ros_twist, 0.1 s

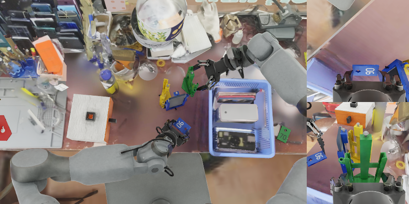R 516 -207 95, -6 72 -70, 100 8 0, 79. L 350 -135 64, 37 -48 -79, 78 62 -2, 61. Camera 177 11 1228, 24 -4 -97, -18 -98 0

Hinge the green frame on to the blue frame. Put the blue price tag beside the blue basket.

right_twist: {linear: {x: 0.003, y: 0.020, z: -0.014}, angular: {x: 0.00, y: 0.00, z: 0.00}}
right_gripper: {position: 0.038}
left_twist: {linear: {x: 0.009, y: -0.018, z: -0.053}, angular: {x: -0.04, y: -0.06, z: 0.02}}
left_gripper: {position: 0.020}
